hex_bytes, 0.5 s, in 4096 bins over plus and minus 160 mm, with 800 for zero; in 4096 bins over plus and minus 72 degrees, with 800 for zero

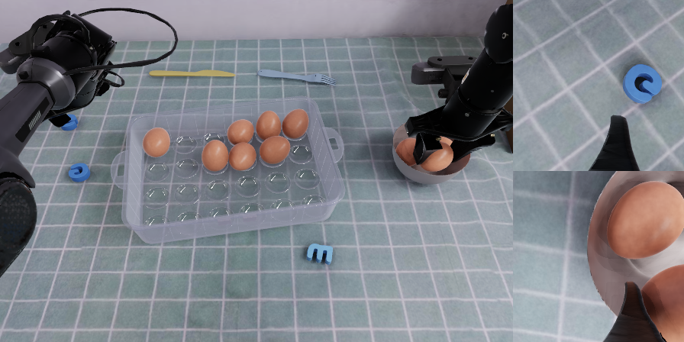R 260 481 401, -8 99 10, 99 7 13, 48. L -316 472 504, -47 80 38, 59 -4 81, 55. Camera 543, -1 79 61, 100 2 0

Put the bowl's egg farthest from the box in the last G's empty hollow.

A3A20D7F17AA8E63BF928800800800800800800740
